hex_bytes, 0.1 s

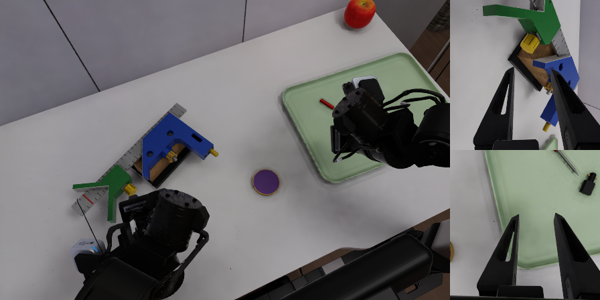R 240 575 307, -4 81 59, 99 -3 12, 31. L -158 558 143, -41 67 61, -13 -71 69, 33. Camera 687, 0 91 41, 100 0 0

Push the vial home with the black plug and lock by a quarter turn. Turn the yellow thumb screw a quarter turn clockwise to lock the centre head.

81D85D8427D0821861A917F57F48097AA841859A8E
